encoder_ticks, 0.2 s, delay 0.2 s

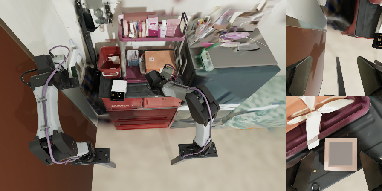R joints 35 111 71 -17 46 53, 418 -133 55, 72 -37 -59, -50 -86 -7, 87. L joints 16 79 82 -54 7 9, 327 380 234, 63 6 -78, 9 -100 0, 86. Camera -122 24 923, 47 -3 -88, -5 -100 1
2443,3316,2852,1859,2568,2653,87,2233,2949,2982,1429,2126,2145,86

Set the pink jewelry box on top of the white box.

2442,3327,2849,1857,2566,2654,87,2233,2949,2982,1429,2126,2145,87
